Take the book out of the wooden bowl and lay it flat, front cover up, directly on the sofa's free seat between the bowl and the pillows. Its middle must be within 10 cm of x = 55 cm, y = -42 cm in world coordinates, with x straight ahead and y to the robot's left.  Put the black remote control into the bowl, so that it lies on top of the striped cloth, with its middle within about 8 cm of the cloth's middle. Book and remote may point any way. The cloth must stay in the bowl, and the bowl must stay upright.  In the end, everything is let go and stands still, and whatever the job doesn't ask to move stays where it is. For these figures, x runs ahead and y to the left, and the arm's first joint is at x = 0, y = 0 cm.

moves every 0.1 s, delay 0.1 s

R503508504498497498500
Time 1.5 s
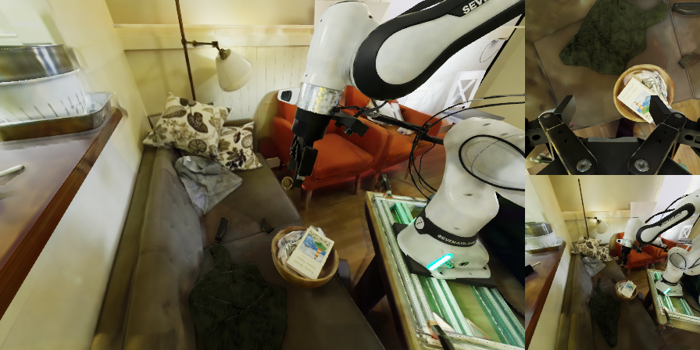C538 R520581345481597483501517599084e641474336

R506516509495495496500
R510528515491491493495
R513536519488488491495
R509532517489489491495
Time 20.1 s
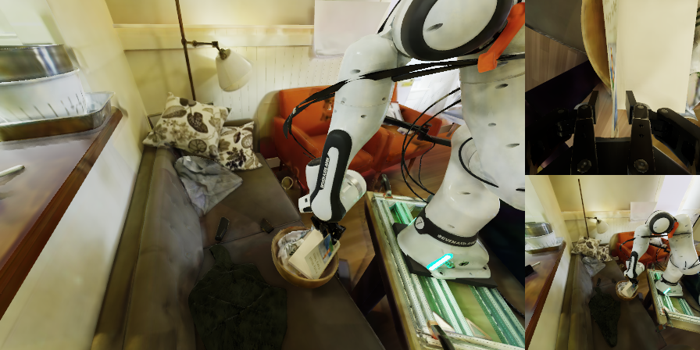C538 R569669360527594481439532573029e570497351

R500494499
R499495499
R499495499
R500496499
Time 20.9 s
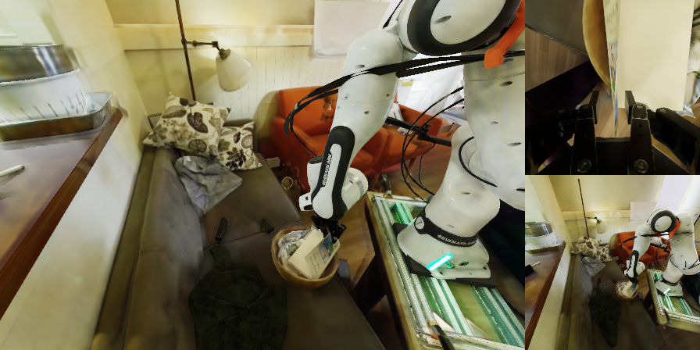C538 R568667360526595481439531573030e571496351

R500501499499500500470
R500501499500500500472
R500501499500500500482
R500501499500500500485
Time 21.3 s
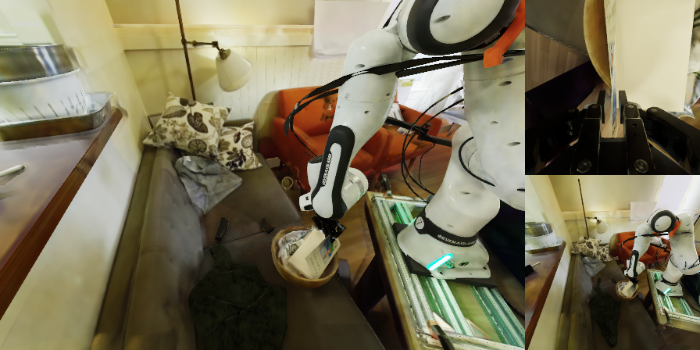C538 R568667360526595481439531573015e572496351

R500501499500500500485
R500501499500500500485
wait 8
R500491502499501499490
R500481503
R499466506497503498490
R498452508496503498490
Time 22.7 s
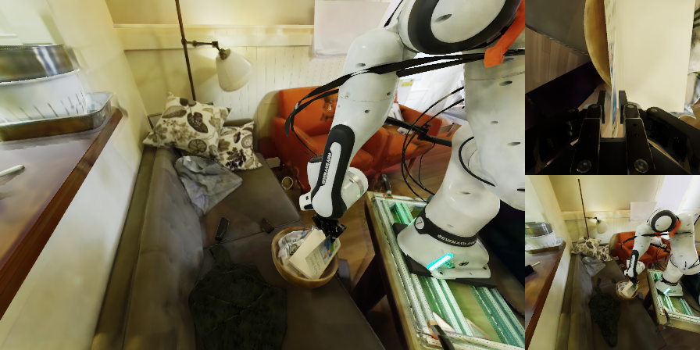C538 R569664360527594478440534573015e575493351

R495442511496504499490
R494438513497505499490
R493435516497505498490
R491435519497504497490
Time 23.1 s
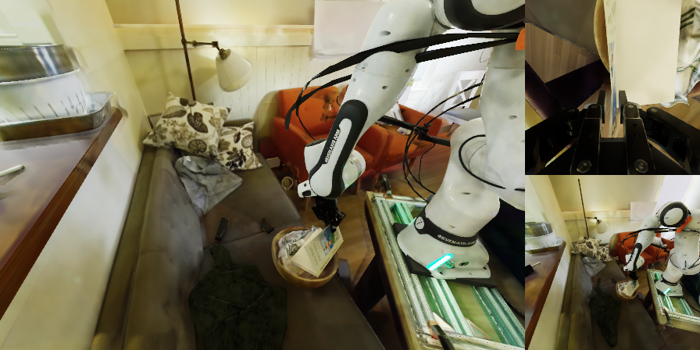C538 R567652363528592473442538572015e585486349

R488438522498503497490
R484442526498503497490
R485453525499502497490
R488463523500502496490
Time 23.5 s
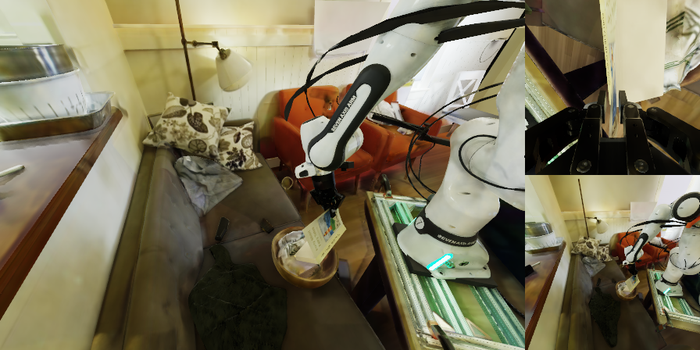C538 R563636368529590468444543571015e597479348

R493476518501502496490
R497486513502502496490
R500491511503502497490
R501492510503502497490
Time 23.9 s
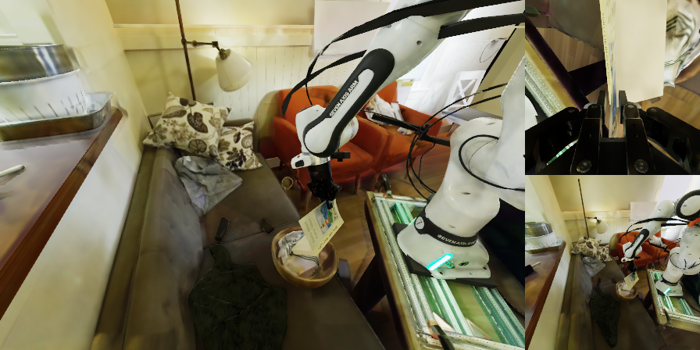C538 R561632370529590467444544570015e599478347

R501493509503502497490
R501493509502502497490
R500493508
R498494506
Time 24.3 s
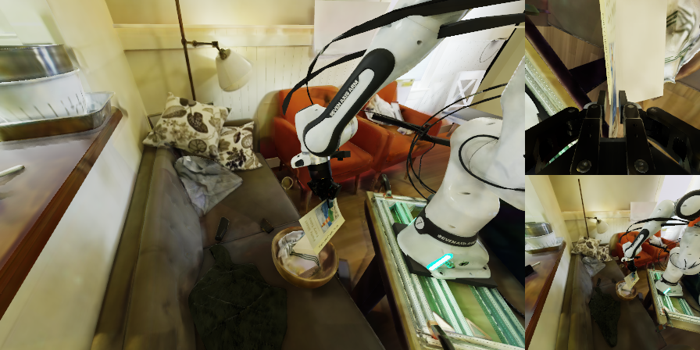C538 R562631372531589468446544572015e600478348

R498496503
R499498499
R500499498
R500500498
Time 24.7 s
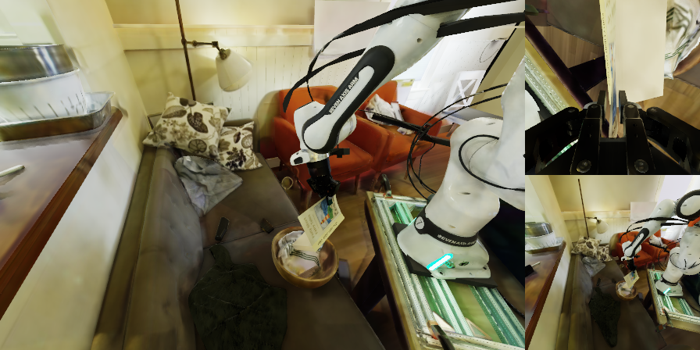C538 R561630373531590468447544572015e600478348

hold
hold
hold
hold
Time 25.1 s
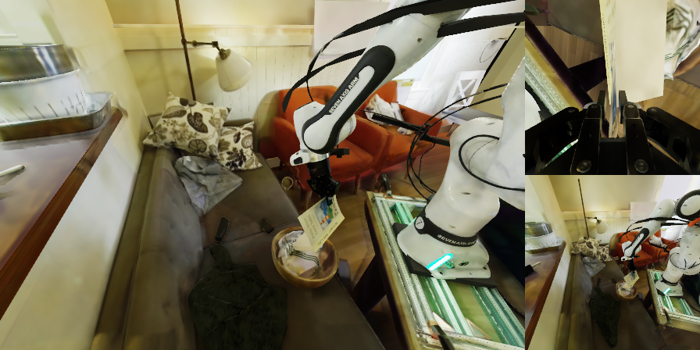C538 R561630374531590468447544573015e600478348

R496501511501501502490
R492501522502503503490
R486501535503505504490
R481502545504506504490
R479504551504507505490
R484507540502505503490
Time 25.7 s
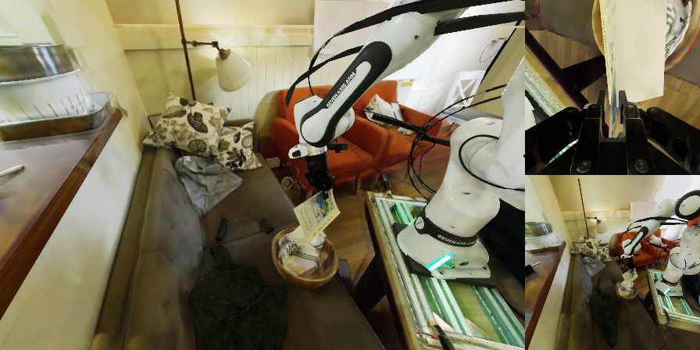C538 R558628383526592470450540577015e600478349

R483510540502505503490
R481511540502505504490
R478511545502505505490
R481511538501504504490
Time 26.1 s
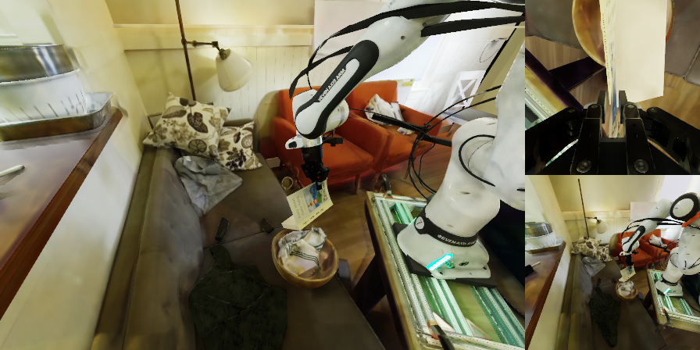C538 R554628393522593471454536581015e597480352

R481511541501504504490
R480512543501505505490
R478512547502506505490
R481512539501504504490
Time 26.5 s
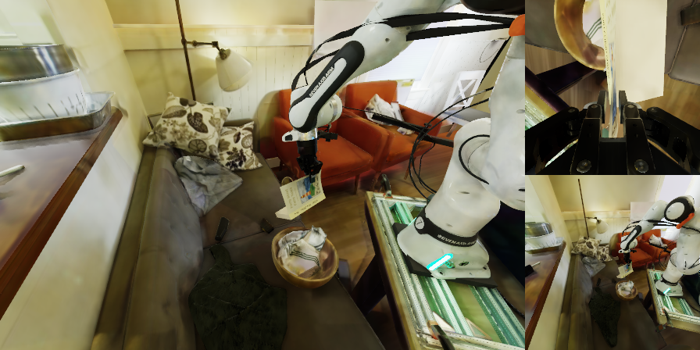C538 R550627405517595473458532585015e593483355

R481514540501504504490
R480516541501504504490
R478518546501504505490
R481517538501503504490
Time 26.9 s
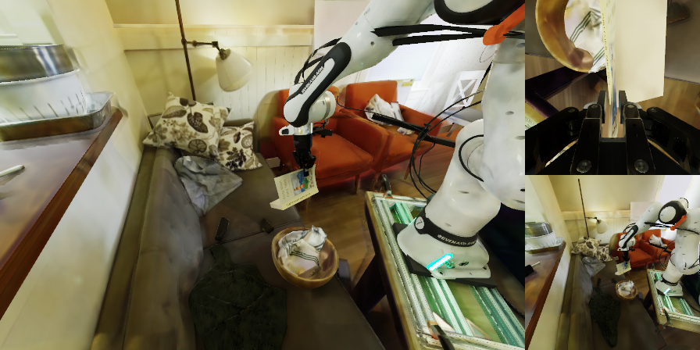C538 R545628417512596475462528588015e588486359

R481521539501503504490
R480525540500503503490
R477528544500503504490
R481526536500502503490
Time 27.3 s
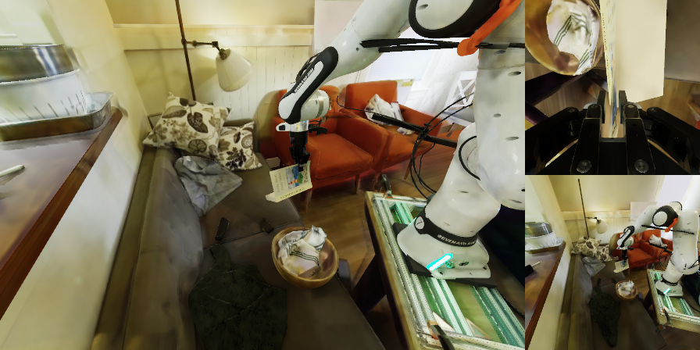C538 R541630427510597477466525590015e584491363

R481530535499501503490
R480534535499501503490
R477537538499502504490
R481533531499501504490
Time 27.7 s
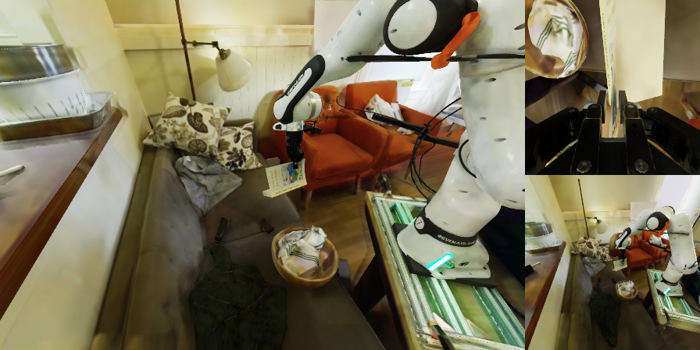C538 R538635436508597478468523592015e579497369

R482537532498501503490
R481540532498500503490
R479544535498500504490
R482540528498500504490
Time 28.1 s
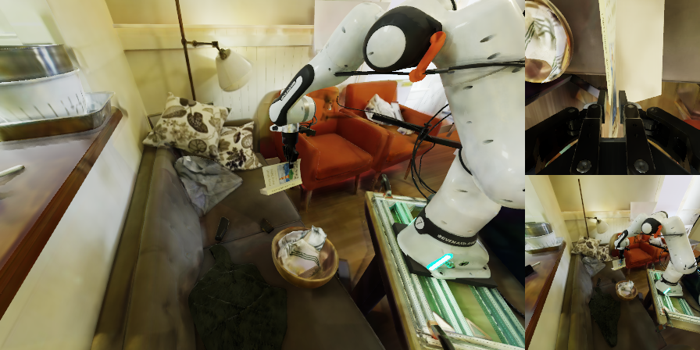C538 R534641445507598479470522593015e575505374

R482542529498500503490
R482544531498500503490
R479547534498500504490
R482542528498500504490
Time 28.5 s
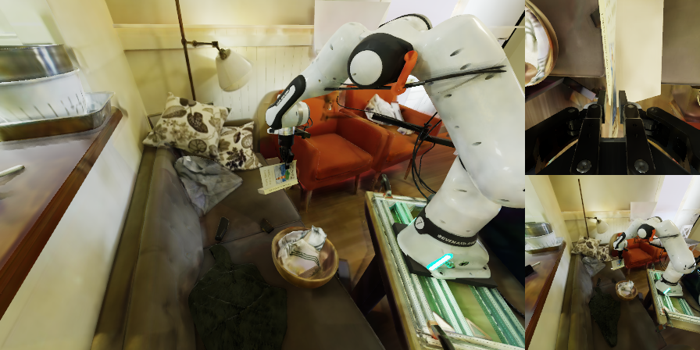C538 R531649454506598480470521593015e572515380

R482544529498501504490
R481546530498501504490
R479548533498501504490
R482543526498502504490
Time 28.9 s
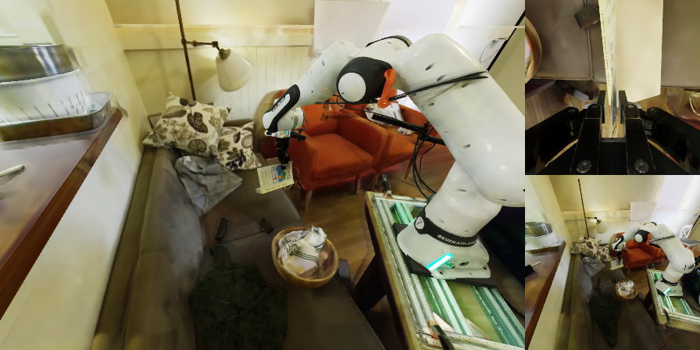C538 R528656462506598481470520593015e571525386

R482546527498502504490
R482549528497503504490
R482546525497503504490
R486552516496503504490
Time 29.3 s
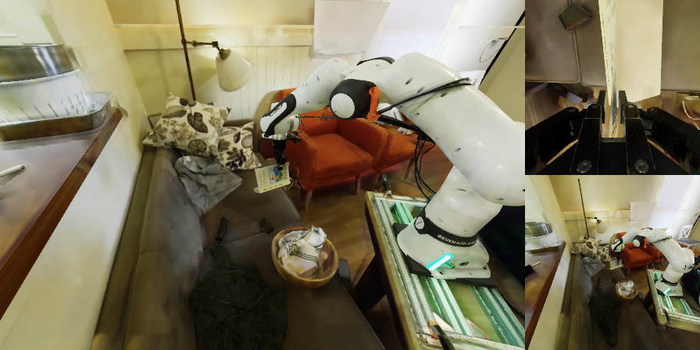C538 R524663470505598481471520594015e571538391

R491558506495502503490
R495560493494502502490
R499560483493502502490
R501559478493502502490
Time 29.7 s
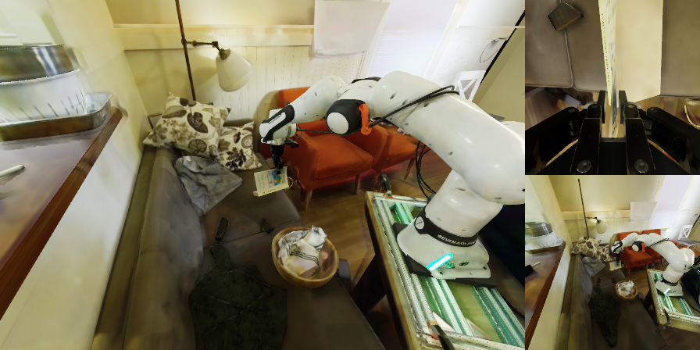C538 R524674471506597477472523593015e572550395

R502556476493502502490
R501544482495502503490
R500541484496502503490
R499541484496502504490
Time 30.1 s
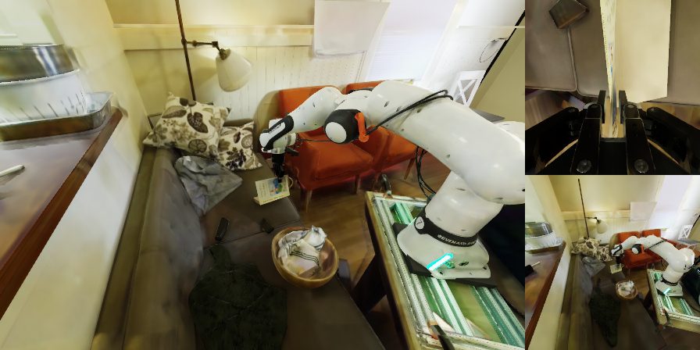C538 R526683465508596474472528592015e572556395

R500542484496502504490
R499540485497503504490
R499539487497503504490
R498537489498503504490
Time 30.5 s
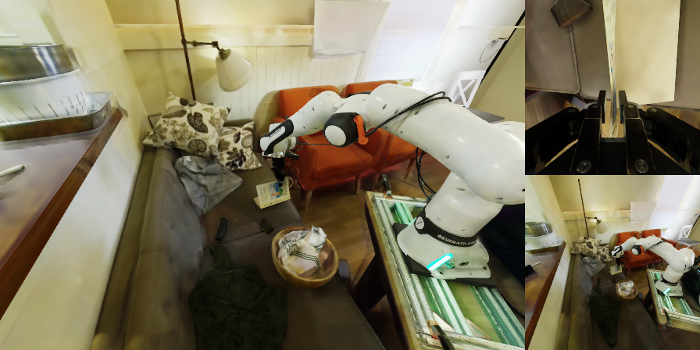C538 R527688462509595471472530591015e572559395

R498536490498502504490
R497535491498502505490
R497535491499503505490
R497534492499503505490
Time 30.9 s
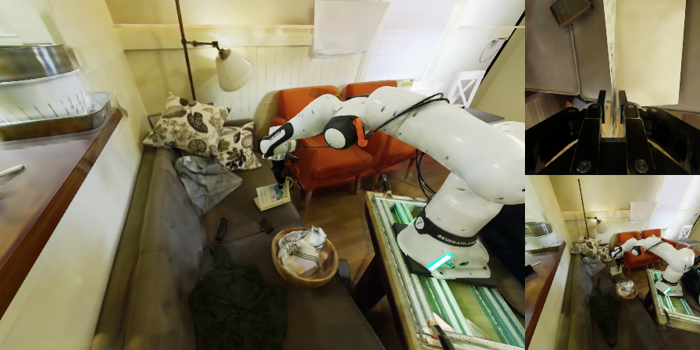C538 R528691461509595471472531591015e572560395

R497535492499503505490
R497533493499503505490
R496530494499503505490
R496528495499503505490
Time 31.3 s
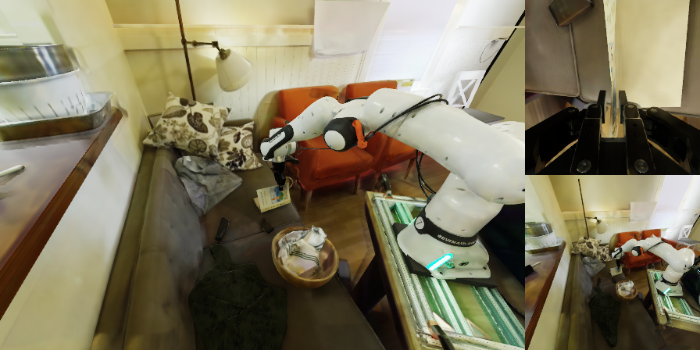C538 R528693460509595470472531591015e572562395

R496526495499503505490
R496525496499503505490
R496525496499503505490
R497522497500502504490
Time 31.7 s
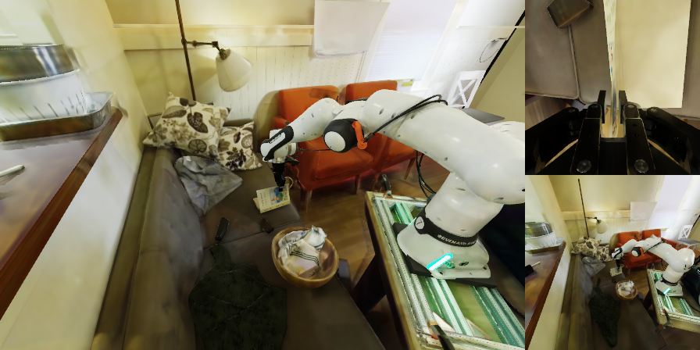C538 R527695460507595470473531591015e573564395

R499517498
R499509500
R499502501
hold
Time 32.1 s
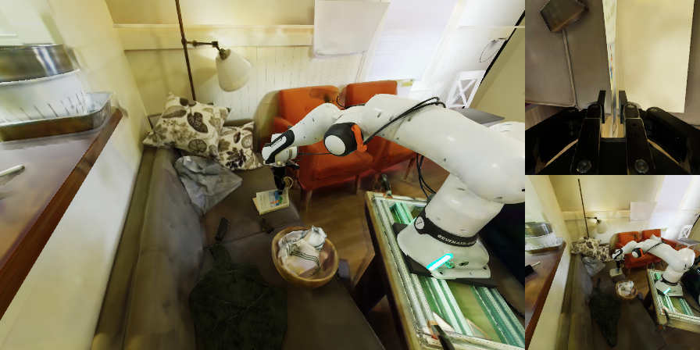C538 R527700459504595470474530592015e574567395

hold
R499500500500499500514
R499500500500499500513
R500500500500499500513
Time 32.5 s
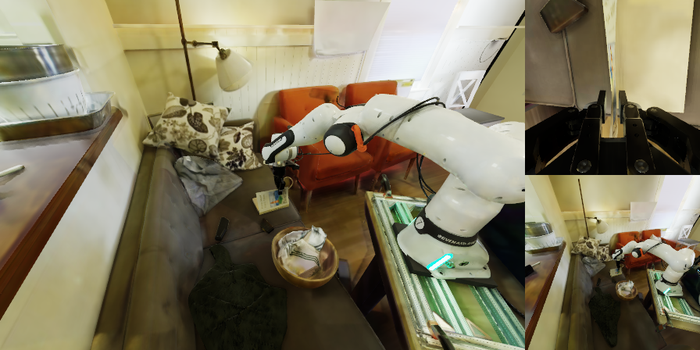C538 R526700459504595470474530592022e574567395

R501500499499499500506
R503500498
R503500498
R503499498
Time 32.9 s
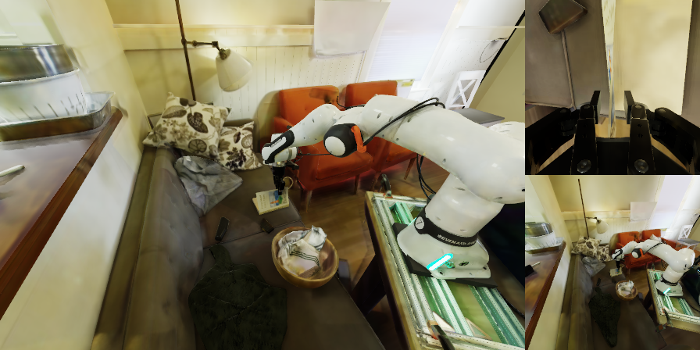C538 R526700459504595470473530591028e574567395

R502498499
R502498499
R502498498
R501498498
R496498507502500500515
R492498515505499501515
R488501524509499503524
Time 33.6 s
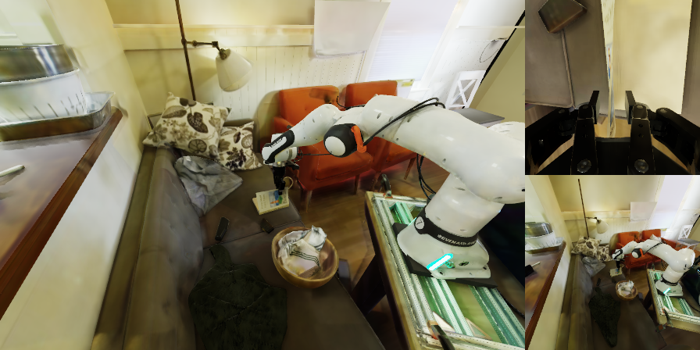C538 R526699461503596471472529592039e574568395

R487505530512498503515
R487515534518498505512
R488523537522497506507
R490529532523496506500
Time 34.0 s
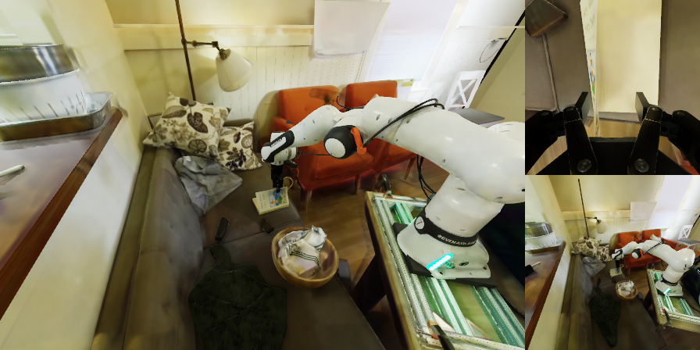C538 R521701469498599484470515594055e574570395

R492530523521496505500
R495526514517497504500
R497523508513498503500
R498519505510498503500
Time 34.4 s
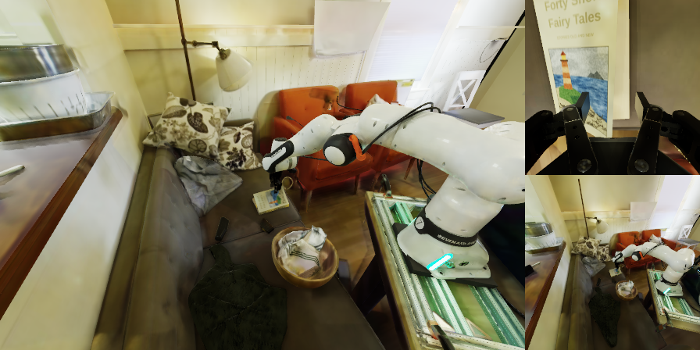C538 R519709475493600501467497594055e574575393

R498515504509498502500
R498511503507499502500
R498510502506499501500
R497509501505499501500
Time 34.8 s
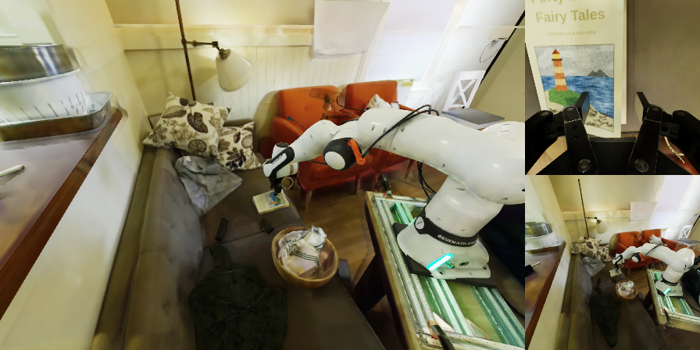C538 R520713476492599506467492594055e574578392

R497510501505499502500e503508499
R496511502506499502500e504510499
R497510502505499501500
R498507503504499501500
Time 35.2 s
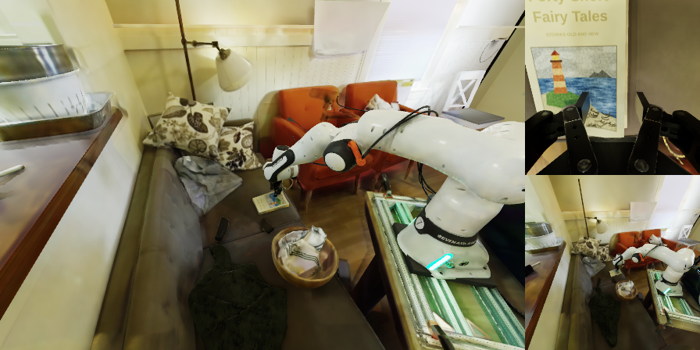C538 R519715476490599508466489593055e575579392

R498504504504500501500
R498503504504500501500
R498503504504500501500
R498503504504500501500
R498503504504500501500
R498503504504500501500
R498503504504500501500
R498503504504500501500
R498503504504500501500
R498503504504500501500
R498503504504500501500
R498503504504500501500
R497495498503505500500
R496487493502509500500
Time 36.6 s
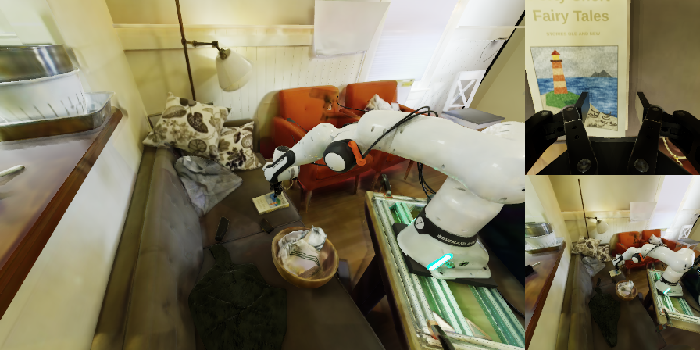C538 R519715476490599508466489593055e574579392

R494475483501516500500
R493465471500521499500
R493464461498525498500
R496466454497526497500
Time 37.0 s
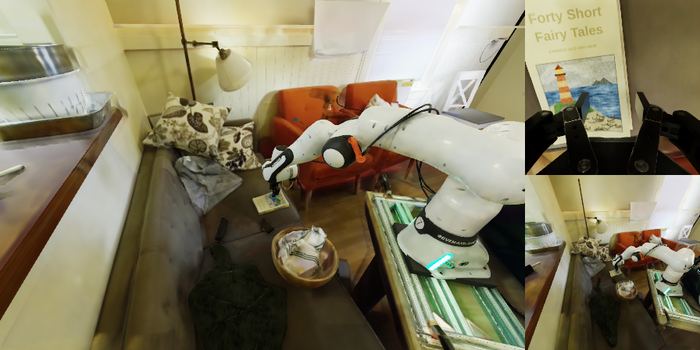C538 R514710470490599509485490598055e569572389

R501477451498527497507
R505486450498528496507
R507494450498528496509
R506497451499528496500
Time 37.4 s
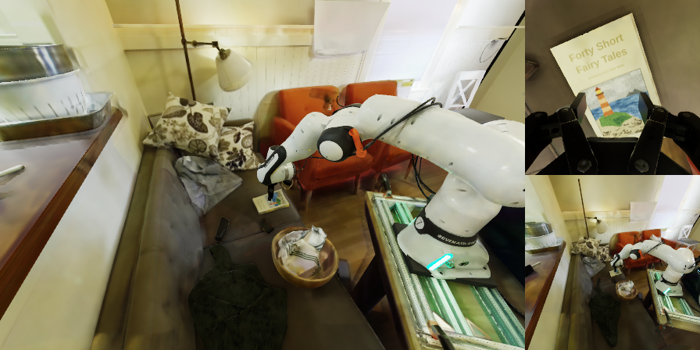C538 R511708455493600505511496599064e562563383

R504497453499528497507
R503497454500528497500
R502496456500529497509
R502496457500529497505
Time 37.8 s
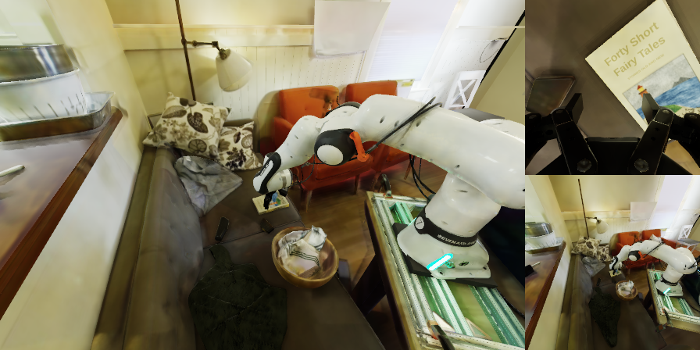C538 R509711442496600503534499594070e557561376

R502495457500528497508e484481474
R502495461500526497500
R504493471500520498500
R504492476501518498500
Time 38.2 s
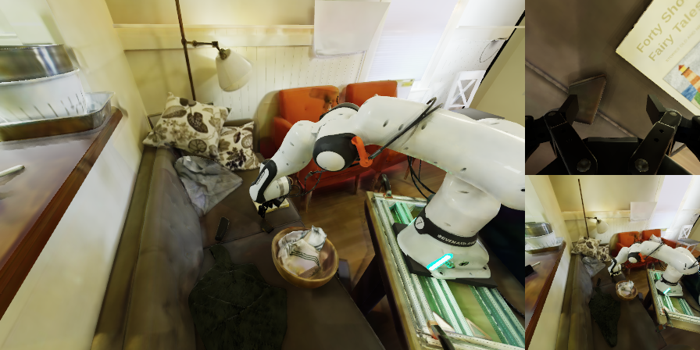C538 R507713429499600500556501583079e553560370

R505492480501516499500
R505492481501515499500
R505492483501513499500
R504492485501511499500
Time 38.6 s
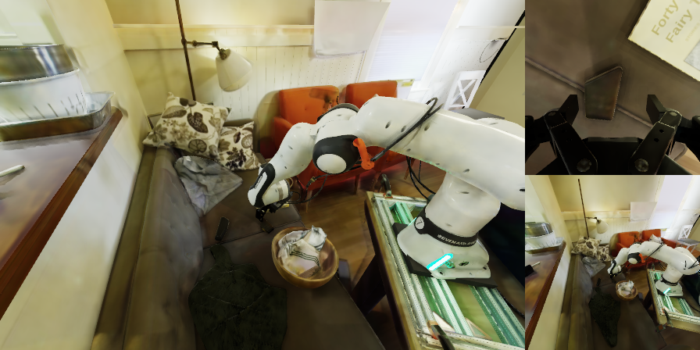C538 R507714424499600499566502575079e552560367

R505491490502508499500
R505491491502507499505
R505491491502507499505
R505491491502508499505
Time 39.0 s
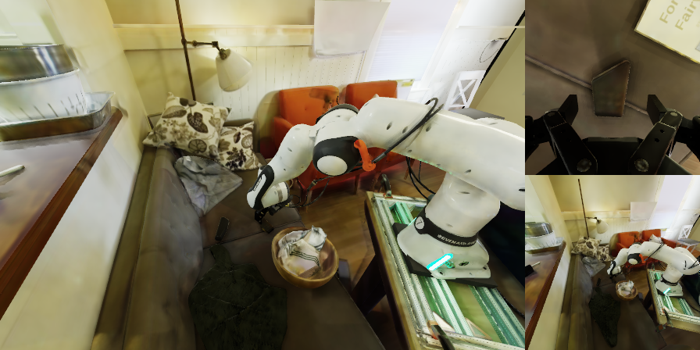C538 R506714421499600498570502571084e551560365

R505491490502508499500
R505491491502507499500
R505490494502505499500
R506490497502504499500
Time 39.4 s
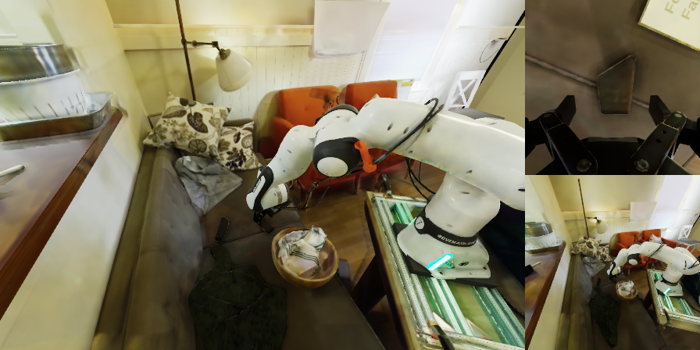C538 R506715418499600498574502568084e551560364

R506489499502503499500
R507489499502503499500
R507490499502503499500
R507491499502502499500
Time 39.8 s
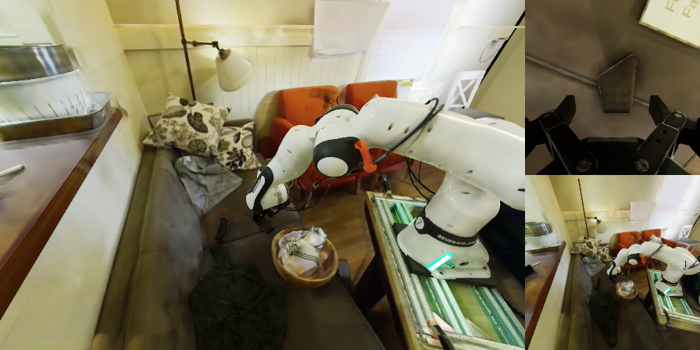C538 R505714419499600498575502567084e550559364

R507494498
R507497498
R505500499
R503502501
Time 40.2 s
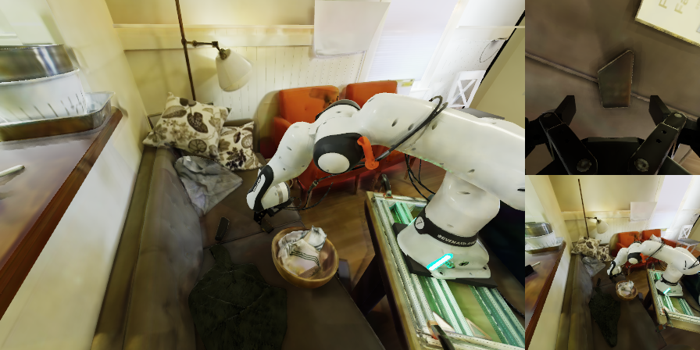C538 R507712418500600499575500566084e550556363

R501502502
R499502502
R498502502
R498502501
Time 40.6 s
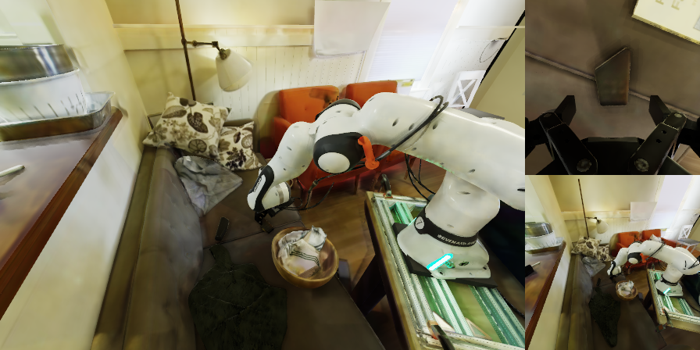C538 R508712418500600500575500566084e550556363

R498502501
R498502501
R498502501
R498502501
R498502501
R498513501
R498522501
R498524501
R499527501
R498526502
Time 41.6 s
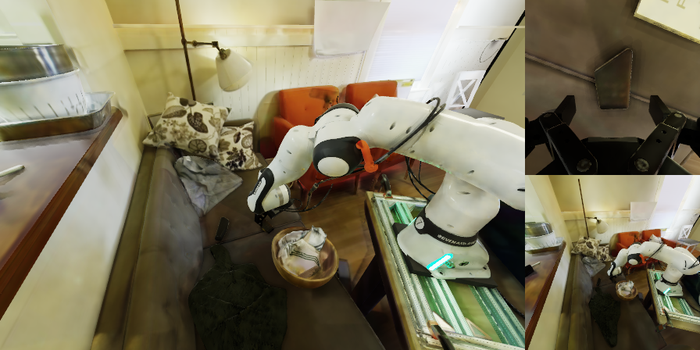C538 R508716417501600500575500566084e550560363

R497523502
R497520503
R497515504
R497514504
